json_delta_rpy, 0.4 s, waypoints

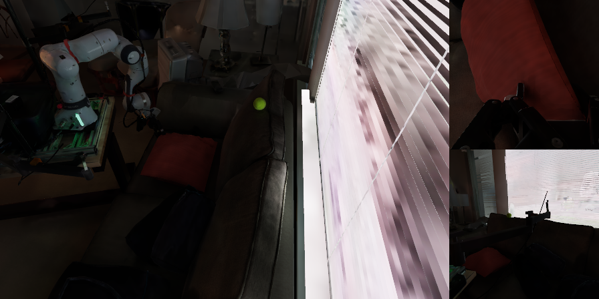R 388 84 71, 46 -83 -32, -23 23 -95, 63. Camera 549 -1315 1218, 13 72 -68, 98 -17 0

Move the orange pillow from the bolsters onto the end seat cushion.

{"arm": {"position": {"x": -3.2, "y": 3.7, "z": -8.3}, "rotation": {"roll": 1.9, "pitch": 1.8, "yaw": -0.5}, "grip": 0.41}}
